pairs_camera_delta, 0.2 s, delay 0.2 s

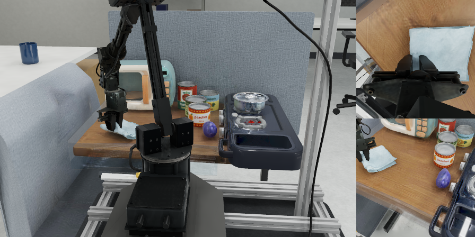R -173 18 954, 1 94 35, 61 -28 74, 9. Camera 398, 0 -93 -36

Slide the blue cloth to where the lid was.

position x=-24 y=+15 z=-20 rotation rx=+0.6 ry=-1.1 rz=+0.0 grip=-9
